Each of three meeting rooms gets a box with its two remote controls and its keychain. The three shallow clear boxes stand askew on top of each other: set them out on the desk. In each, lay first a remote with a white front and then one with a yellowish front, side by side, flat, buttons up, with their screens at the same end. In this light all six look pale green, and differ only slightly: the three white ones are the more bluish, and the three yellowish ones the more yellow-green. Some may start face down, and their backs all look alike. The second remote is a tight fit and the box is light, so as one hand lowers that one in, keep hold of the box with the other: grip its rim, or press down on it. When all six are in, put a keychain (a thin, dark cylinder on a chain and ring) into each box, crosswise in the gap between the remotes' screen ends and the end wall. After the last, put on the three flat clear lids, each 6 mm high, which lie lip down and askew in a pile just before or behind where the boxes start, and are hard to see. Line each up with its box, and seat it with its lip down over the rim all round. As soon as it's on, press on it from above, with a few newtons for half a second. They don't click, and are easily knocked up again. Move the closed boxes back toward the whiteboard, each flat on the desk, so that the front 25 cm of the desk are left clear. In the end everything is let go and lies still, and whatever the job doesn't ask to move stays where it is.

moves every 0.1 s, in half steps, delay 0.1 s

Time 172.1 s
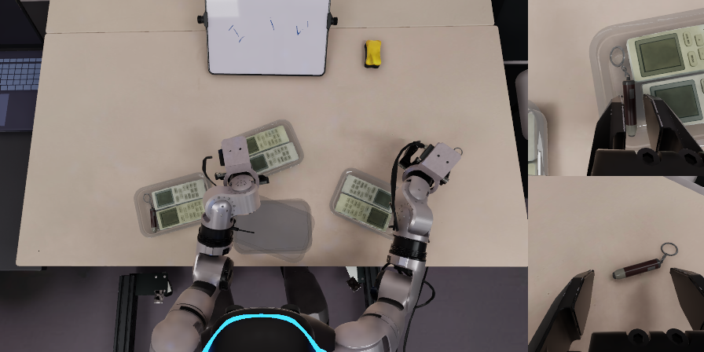C578 R594701307554548569579500438065e559676233 L484704302491583556599500516018e471681244

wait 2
L501480502501498497500
L502462504
L502450510500496491500
L504448514503494486500
L502470510500496489500
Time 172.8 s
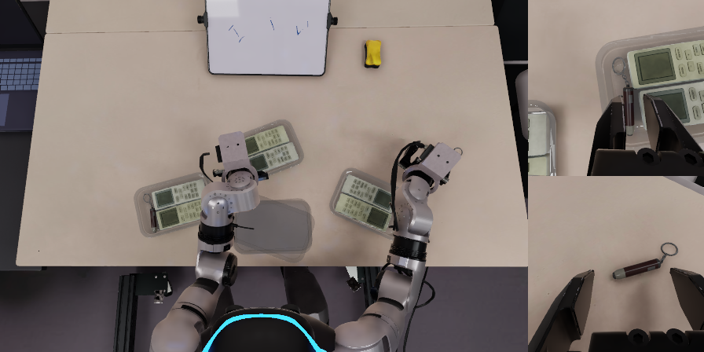C578 R594701307554548569579500438065e559676233 L484697304491582557598498519018e473679246

L503488503
L504498500
L504498500
L507496501
L507496501
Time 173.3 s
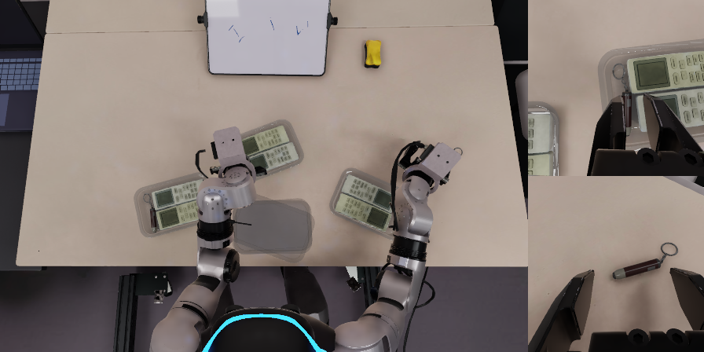C578 R594701307554548569579500438065e559676233 L483695304492582556598495521018e474677247

L504498500
hold
hold
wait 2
R503520503
R508540508
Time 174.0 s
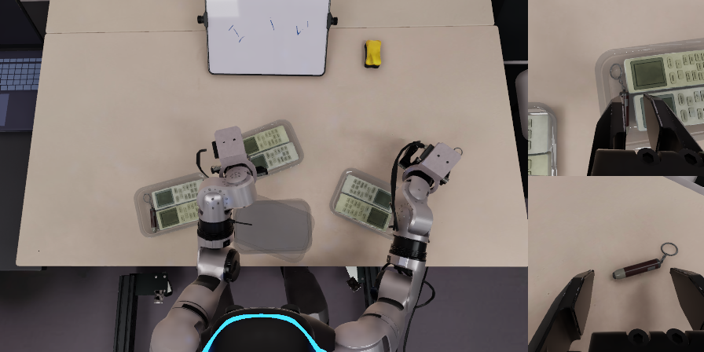C578 R594702307554548569579500438065e559676234 L484695304493582556598495520018e474677247

R509544511
R509536511
R511522515
R511512519
R511510521
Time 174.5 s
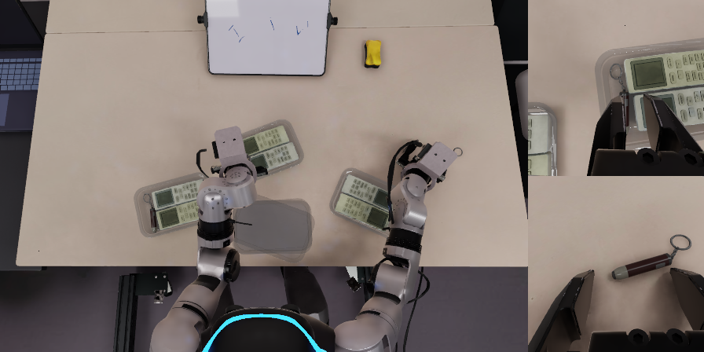C578 R596708310554548569578501438065e557675238 L484695304493582556598495520018e474677247

R513506520
R514506518
R512504517
R509504511
R510502498497504497500
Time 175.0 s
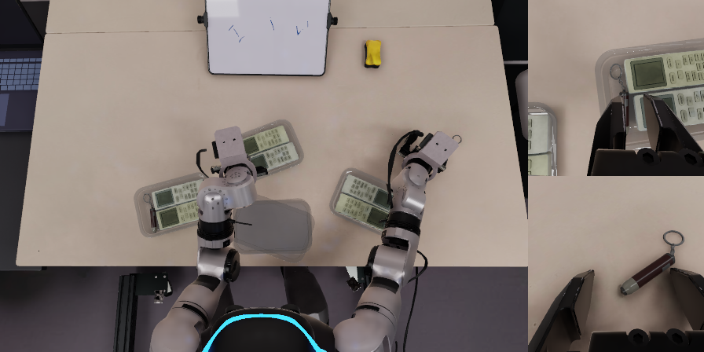C578 R597709316554548569578502438065e555670245 L484695304493582556598495520018e474677247

R510496489497510497500
R509486485498520496500
R510482483499530498500
R504488489500520500500
R502494495500510500500
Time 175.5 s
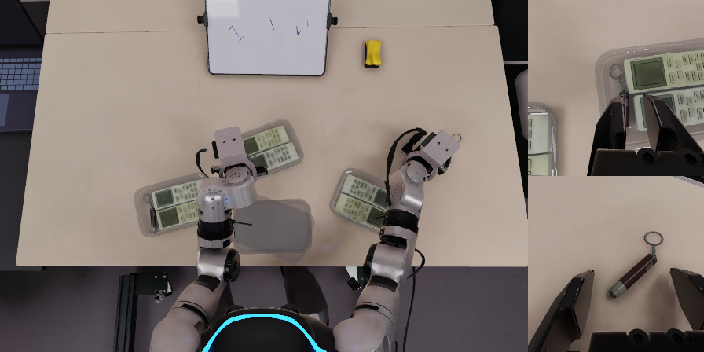C578 R599707313563548561570499429065e555670246 L484695304493582556598495520018e474677247

R498494501
hold
hold
hold
hold
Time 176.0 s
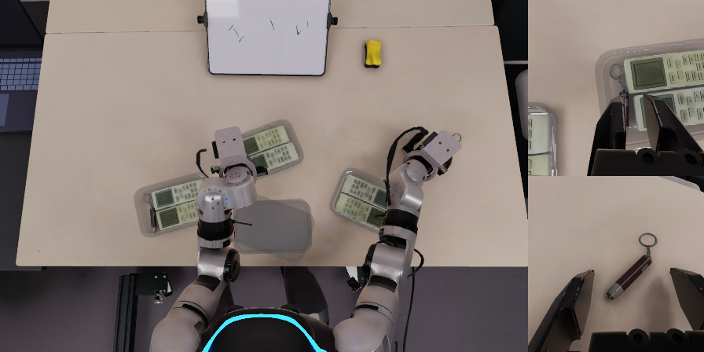C578 R599706313565547560568500427065e554670246 L484695304493582556598495520018e474677247

R501508502
R503512501
R504514500
R506510504
R506510504
R505510502
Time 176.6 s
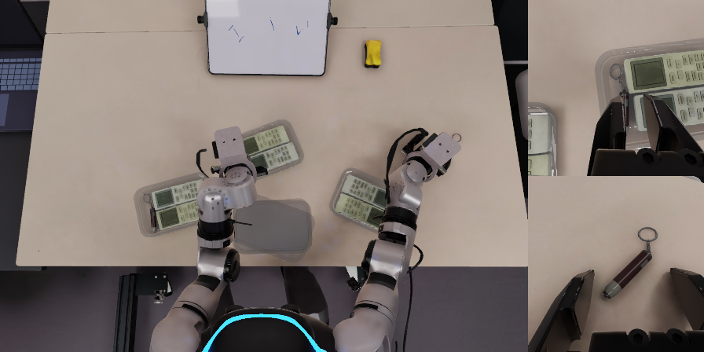C578 R600709313564548559567501426065e554668248 L484695304493582556598495520018e474677247

R506508499
R503506497
R504506494
R502504495
R502504495
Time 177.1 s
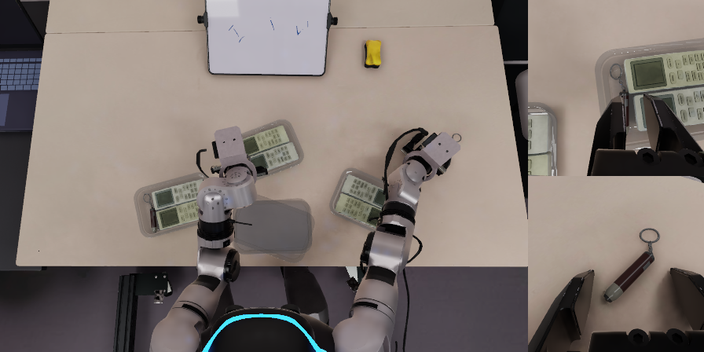C578 R601709314565547560567501426065e553665251 L484695304493582556598495520018e474677247

R503504497
R501504497
R501504497
R501504497
R499504498
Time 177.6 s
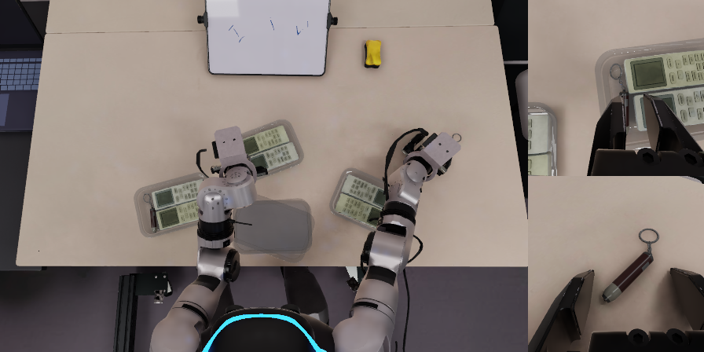C578 R601709314565547560568500427065e553665251 L484695304493582556598495520018e474677247

Re502506495
Re502506495
Re502508495
Re502508495
Re502508495
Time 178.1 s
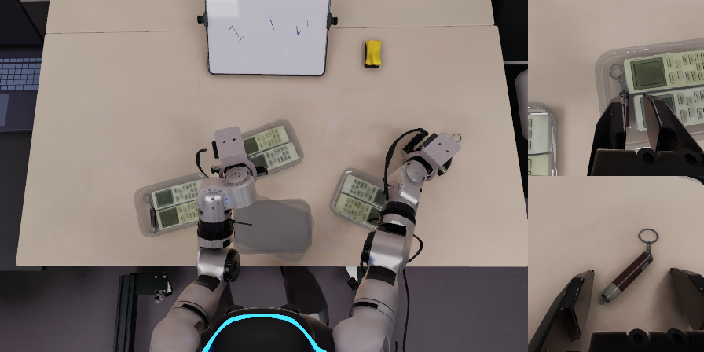C578 R601709314565547560568500427065e553664251 L484695304493582556598495520018e474677247

Re501508493
R499502498500498500460
R499502498500498500460
R498502501501500502460
R498502501499500503467e499496503
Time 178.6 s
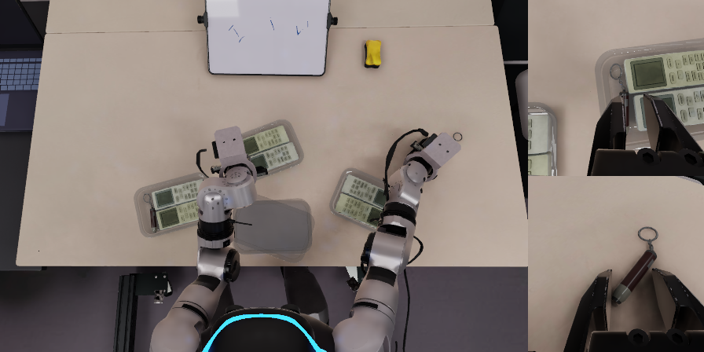C578 R601709314564547561569500427027e553665251 L484695304493582556598495520018e474677247

R499502498498500501479
R499502498500500500489
R500502500500500500489
R498502501500500500489
hold
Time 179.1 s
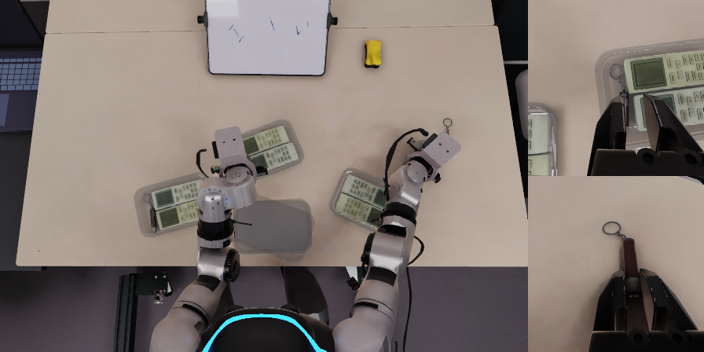C578 R601709313565547560568500427011e553665250 L484695304493582556598495520018e474677247

hold
hold
hold
R497480497
R493460494
R480442485
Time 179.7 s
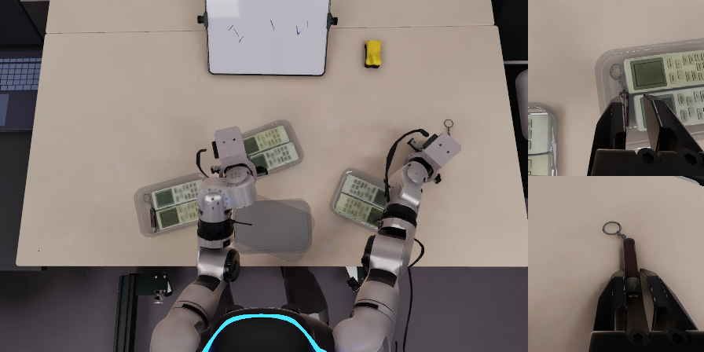C578 R601709312565548559568498427011e554667248 L484695304493582556598495520018e474677247

R473420488505496502490
R467418473508494503490
R463422464511494504490
R465434459511494504490
R462442458512494503490
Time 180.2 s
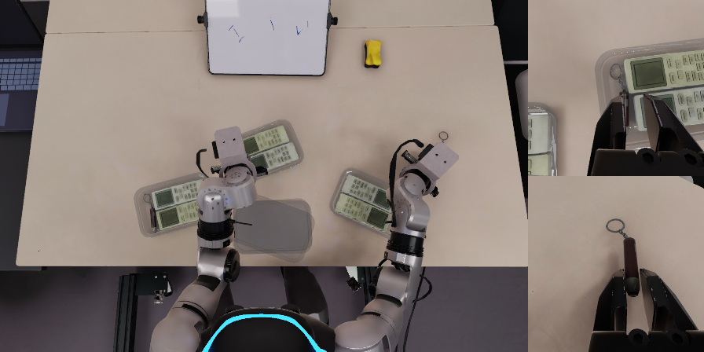C578 R593703303561554558571495430011e558676234 L484695304493582556598495520018e474677247

R461452451511494504490
R465460450509494505490
R466460447508494503490
R465464443508494503490
R465468445508496503490
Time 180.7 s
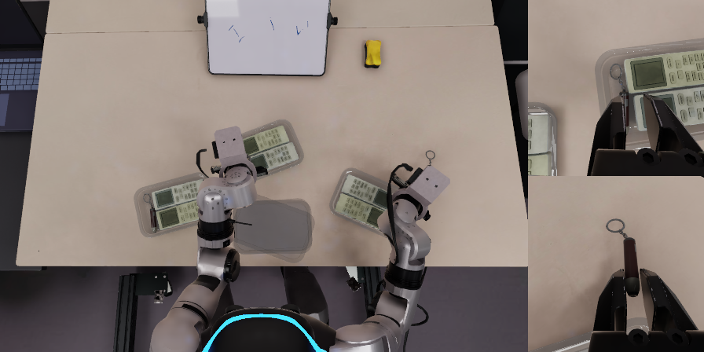C578 R584699290555558561576497435011e558681222 L484695304493582556598495520018e474677247

R466468447506496504490
R467472444504496505490
R468474446504496505490
R481476467508498503490
R484478474508498503490
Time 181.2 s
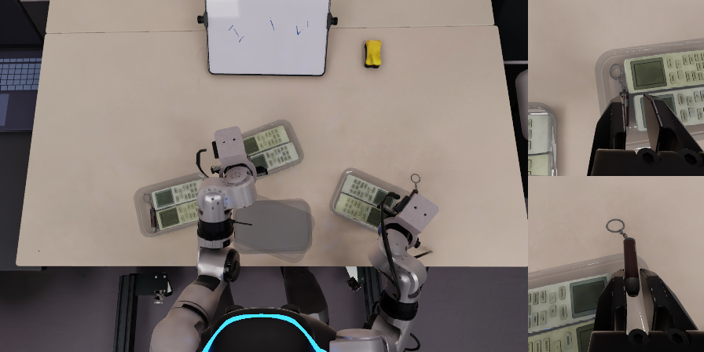C578 R575697277549561562579498439011e555684212 L484695304493582556598495520018e474677247

R489484474e489504481
R486486473503500503490e489504481
R490484478
R494486481
R497488484505502502490
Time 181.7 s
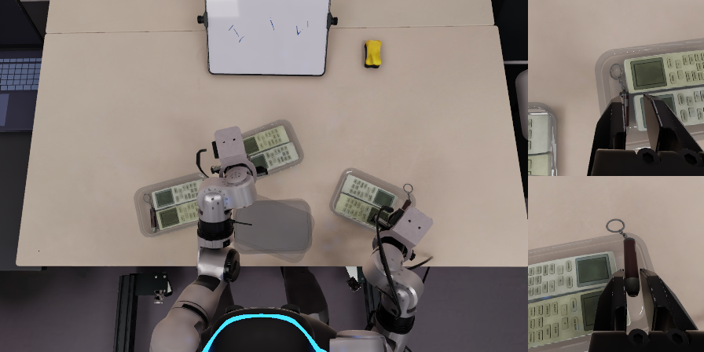C578 R571696271547562563581498441011e553685208 L484695304493582556598495520018e474677247

R498488486
R498488486503502503490
R496488486
R498490490
R504490494504504500490e510492487
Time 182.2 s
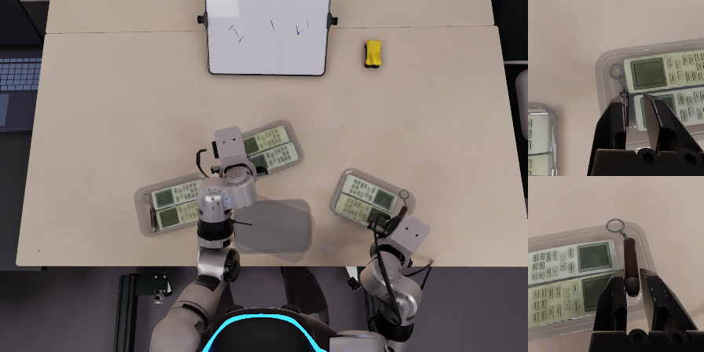C578 R569696268545563563582499442011e552685205 L484695304493582556598495520018e474677247

R506490498e510492489
R504490500
R503492501505502502490
R504492500505502502490
R506492499
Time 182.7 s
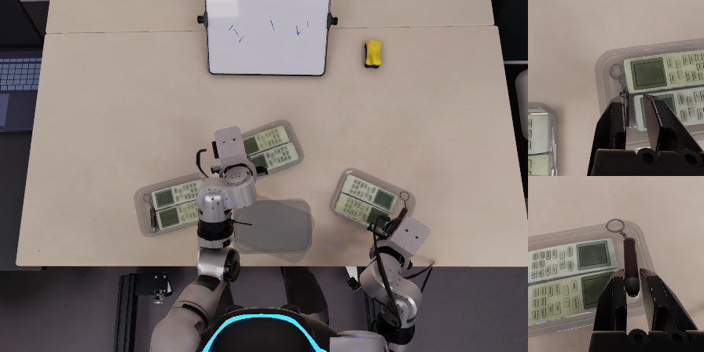C578 R569696267545563563582499442011e553684204 L484695304493582556598495520018e474677247

R504494500
R502496499
hold
hold
hold
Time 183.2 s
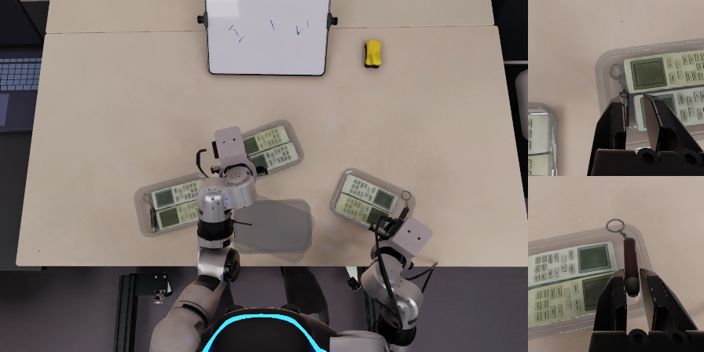C578 R569695267545562564581501442011e553684203 L484695304493582556598495520018e474677247

hold
R502512499
R502522499
R506526499
R504526500498498496490
R503524501
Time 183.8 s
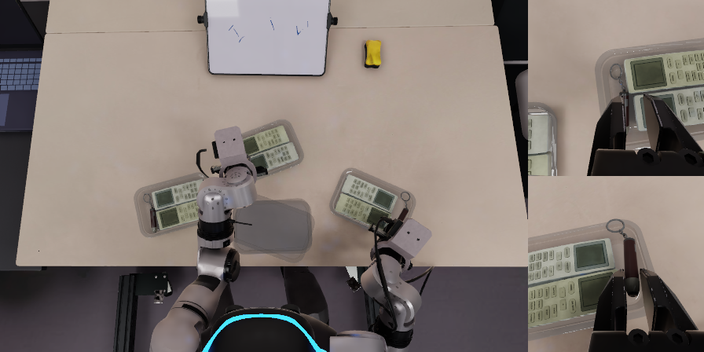C578 R570698267545562564581501441011e552684202 L484695304493582556598495520018e474677247

R502522499
R500520500
R500520500
R500518500500498500490
R500512500e505494491
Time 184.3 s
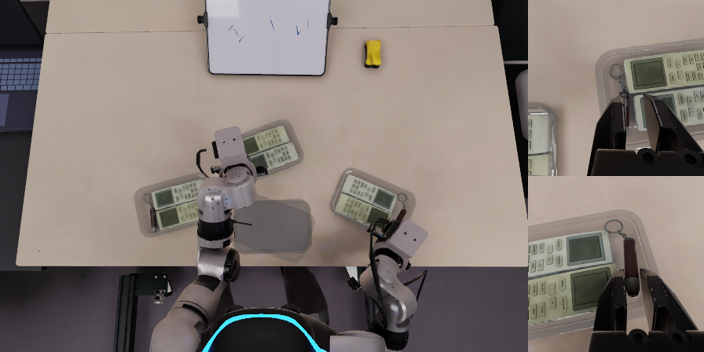C578 R570702267545562564582500442011e550684199 L484695304493582556598495520018e474677247

R498506501
R499502503
R498502501
hold
R498502501
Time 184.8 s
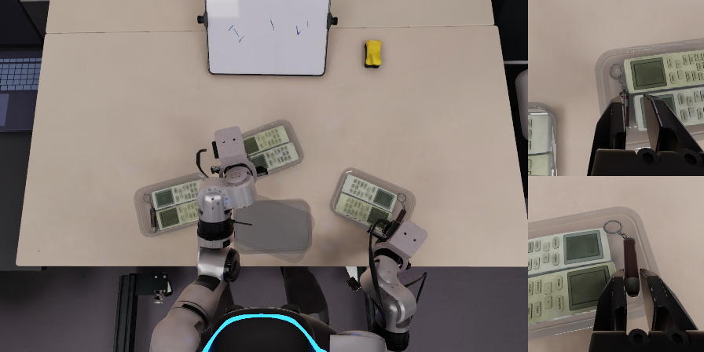C578 R570702267545562565582500443011e551684198 L484695304493582556598495520018e474677247

R498502501
hold
R498502501498500501514
R498502501498500501507
hold
hold
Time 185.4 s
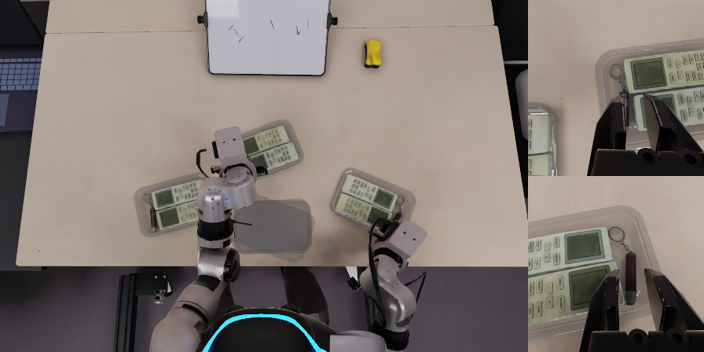C578 R570703267544562565582500443019e551684199 L484695304493582556598495520018e474677247

hold
hold
hold
R500482500
R500464500
R500448500
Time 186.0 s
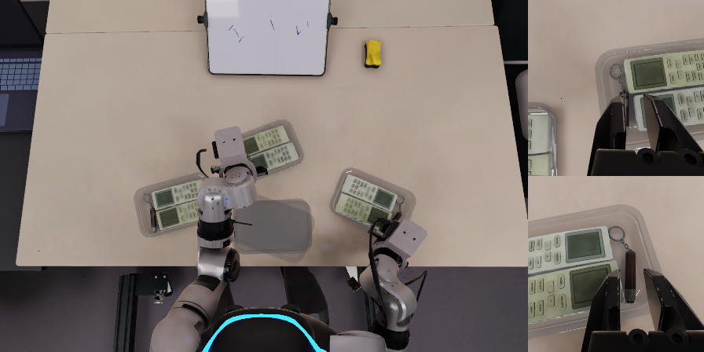C578 R570701267544563564582500443018e551684199 L484695304493582556598495520018e474677247

R501446497
R499466498
R499484498
R502496499
R503496501
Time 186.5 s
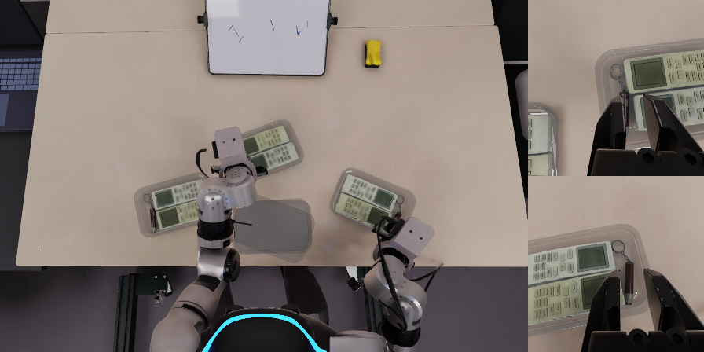C578 R570694267544563564582500443018e555683203 L484695304493582556598495520018e474677247

R503496501
R503496501
R503498501
R502498499
hold
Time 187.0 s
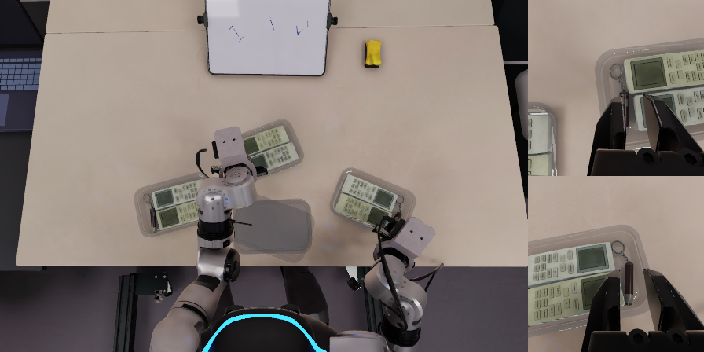C578 R570694267544563564582500443018e555683203 L484695304493582556598495520018e474677247

hold
hold
hold
R495506498499484498518 L497502499509508500518
R490512498498468496518 L495506498517516504518
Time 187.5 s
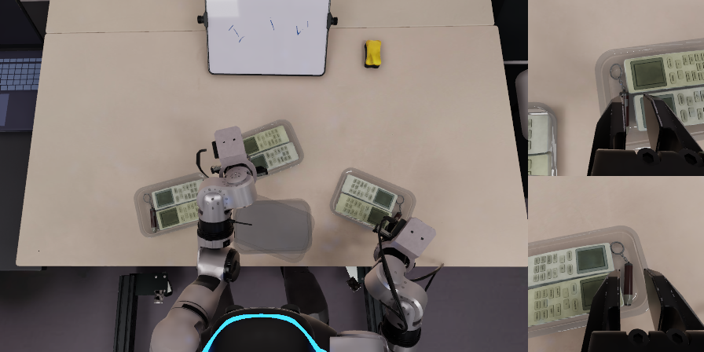C578 R570694267543562565583501444022e556682202 L484695304493582556598494520022e474678247

R489514494496458495510 L494506496522522506510
R487512495496458495500 L498500494525524507500
R484508494494456496500 L502498488526524504500
R486506493494456496500 L502498484525524502500
R485502491493456499500e537450469 L503496481522522499500
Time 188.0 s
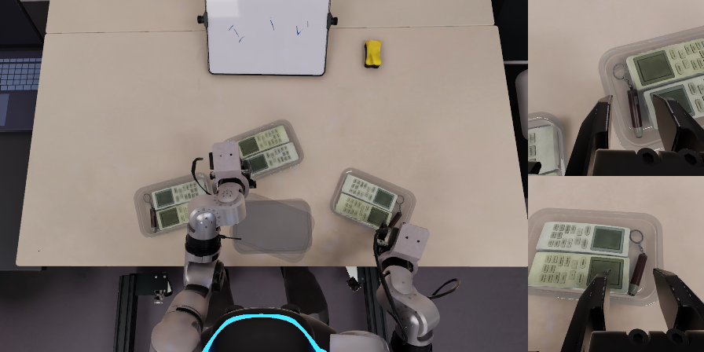C578 R566696266522564574596498473035e559678196 L482698302501573568600495504036e465683241

R484500489493458499500e537446471 L504496479522522499500
R479494492492460501500 L505496472521520498500e442512462
R474494491493460503500 L504496468518520497500e442510457
R474490490490460502500 L509494466517520493500
R476488489489462500500 L509496461514520492500
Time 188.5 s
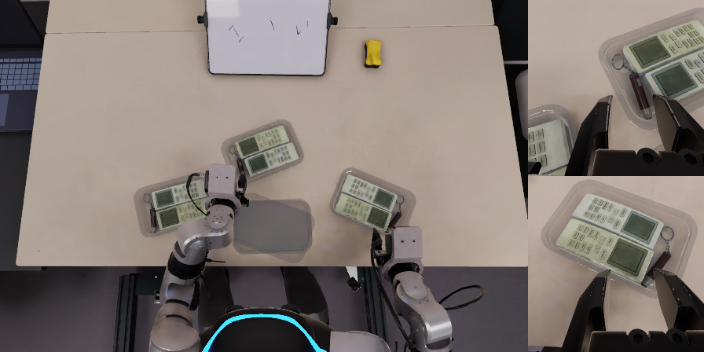C578 R560696263496569572600498507035e566667192 L481698296512564576599496488036e453687232

R470486491487462501500 L502496460511518495500
R467488490485462500500 L500494461508518494500
R461490491485462500500e531452526 L497494458506516493500
R454490489483462501500e529454531 L494496457504514494500
R447492493484462503500 L494494455499514494500
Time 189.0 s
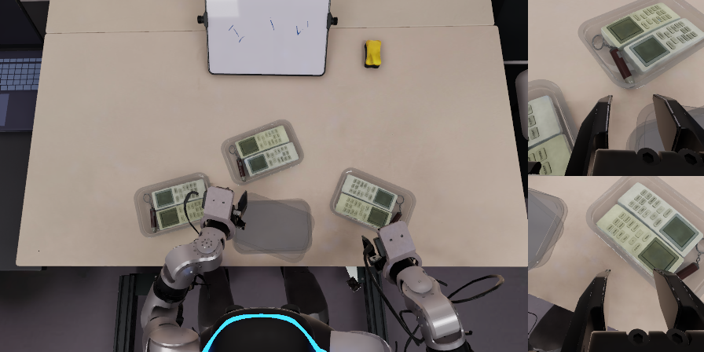C578 R552693261476576560592498538035e573658196 L483699285527560576596492472036e445687223

R442498492480462504500 L490492456496512495500
R440506491479464502500 L490494452490512498500
R436512493477464503500 L490498448487512499500
R436520493479466502500 L491500449485510500500
R443522494480472504500 L491500454484506503500
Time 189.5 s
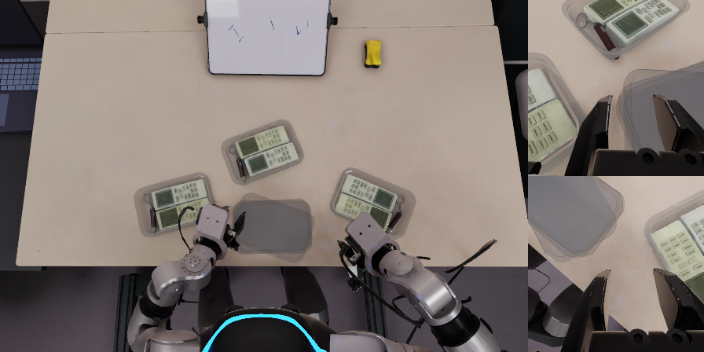C578 R538692261460582540575504567035e578650209 L482699275536563569592488462036e440685217

R452526490482478503500 L492500462486504502500
R463526490483484501500 L493502468486502504500e480486498
R473524492485488500500 L492502477488500503500e478484501
R480520494487492501500 L496502480490500502500
R485516496489494500500 L499500483491500500500
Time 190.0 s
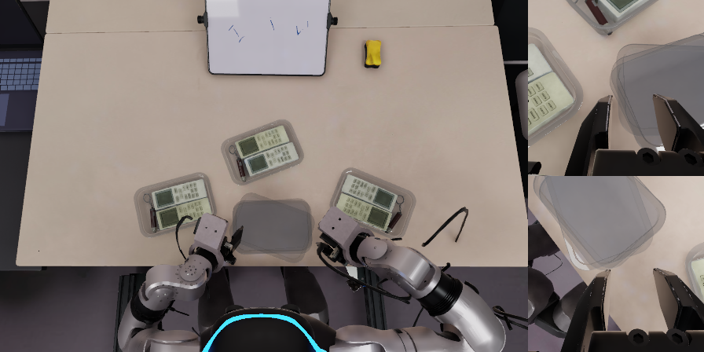C578 R528695260453584525561511578035e577649222 L481698268537570561591487460036e437683216

R489512500493494499500 L496500486494500501500
R488508503496494500500 L497502488494498501500
R490508502496496500500 L497502488494498502500
R489508505497494499500 L497502488493498503500
R494506507 L496500491e482484503
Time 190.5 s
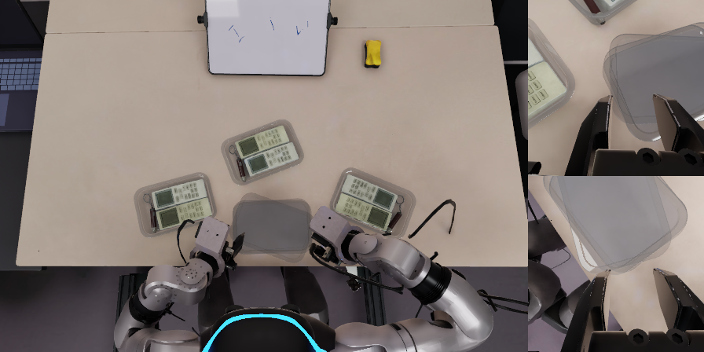C578 R524698259451585518557515581035e576652226 L482698265537573558590486459036e435682217

R499502507e498492510 L496502495e485486500
R503500507e502488504 L495502498
R502498510 L496500502
R499498507 L493500503
R501496508 L493502503
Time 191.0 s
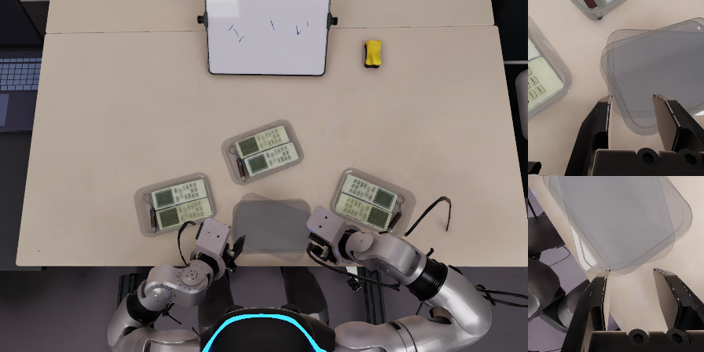C578 R524699259452586517555515582035e575652228 L482698263537574556590486459036e433680218

R501496506 L493502503
R502498504 L494502502
L494500502
hold
hold
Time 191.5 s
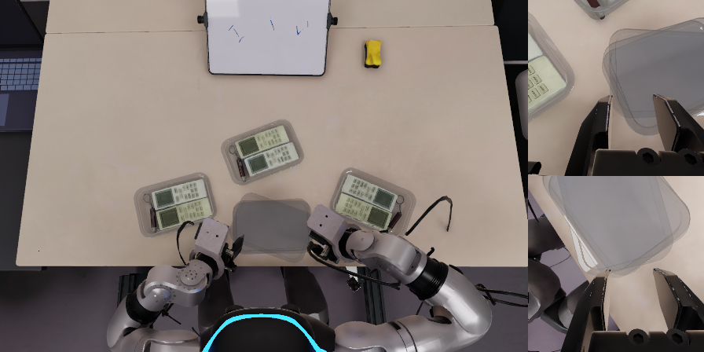C578 R524698260451586517556515582035e575652228 L481698264537574556591486460036e433680217

hold
hold
hold
hold
R502514499 L501514497
R504530498 L503528497500498500500
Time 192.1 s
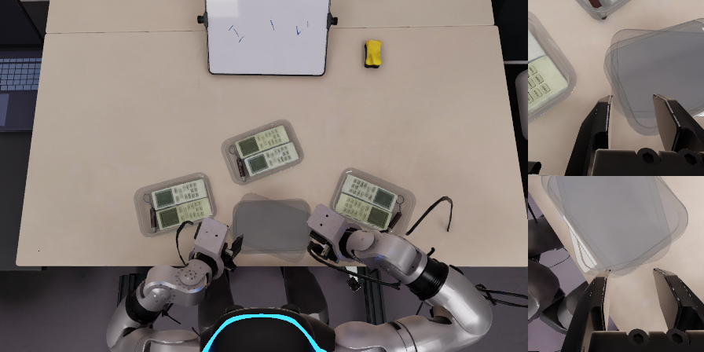C578 R524698260451586518556515581035e575652228 L481699264536574556591486460036e433680217

R502536499 L501534497
R499536498 L498532501
R497530499 L500528500
R498530496 L503526501
R497522497 L506520499
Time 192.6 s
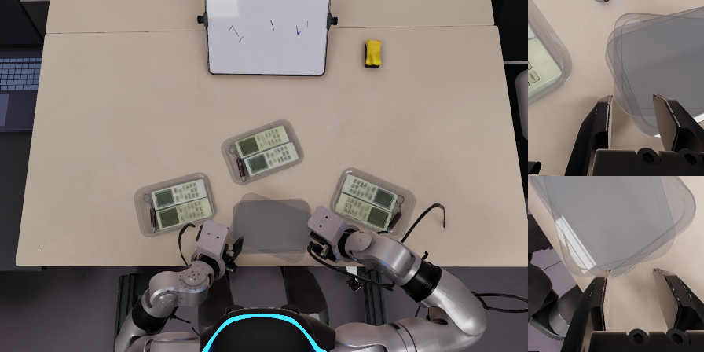C578 R524705260452586518557515581035e575655226 L481705263535574557591486462036e436683211

R496516495 L506514499
R491512495 L511510495
R489510494 L514508492
R485510491 L518508490
R484510487493498499500 L521506489493506494500
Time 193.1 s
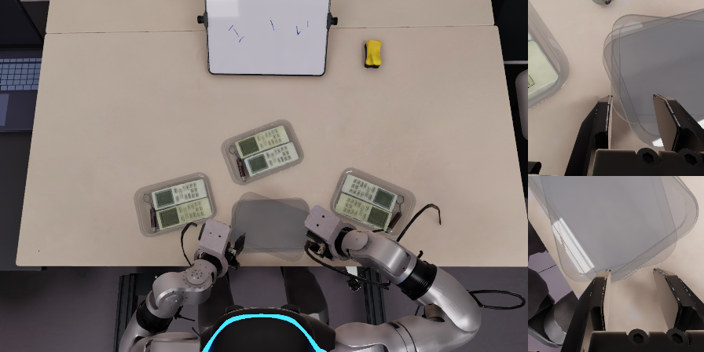C578 R522706261451585520556513582035e574657227 L482706265535573559592486463036e438684210

R485510485491498500500 L523506488490506487500
R482510484489498500500 L525504487488506483500
R486508482490498502500 L522504486490506487500
R486508482490498502500 L521504484492508491500
R488508483493498503500 L521504484492508492500
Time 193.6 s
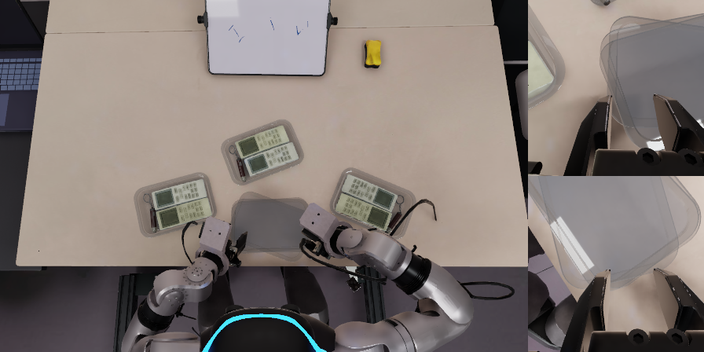C578 R521706262452586519557513581036e573659229 L483706265536572559592482465037e438685211

R488508483493498503500 L521504484492508492500
R488508483493498505500 L521504484495510493500
R488508483493496503500 L521504484495510493500
R488508483493496503500 L521504484495510493500
R488508483493496503500 L521504482493508494500
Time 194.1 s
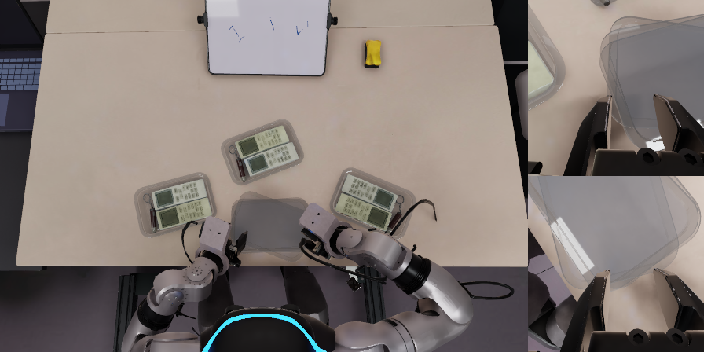C578 R521706262452586519557513581036e573659230 L483706266537572559592482465037e438685211

R488508483494498502500 L521504482493508494500
R488508483494498502500 L521504482493510494500
R488508483494496502500 L521504482495510493500
R488508481493496503500 L521504482495510493500
R488508481493496503500 L521504484495510493500
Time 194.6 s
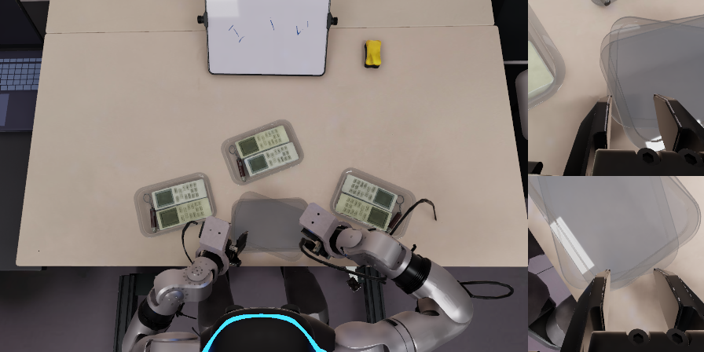C578 R521706262452586519557513581036e573659230 L483706266536572559592482466037e439685211

R488508483493496503500 L521504482493510494500
R488508483493496503500 L521504482493510494500
R488504483493496505500 L521500484493508488500
R488502483493496505500 L521496484491508484500
R488498483492496506500 L521492482490510482500
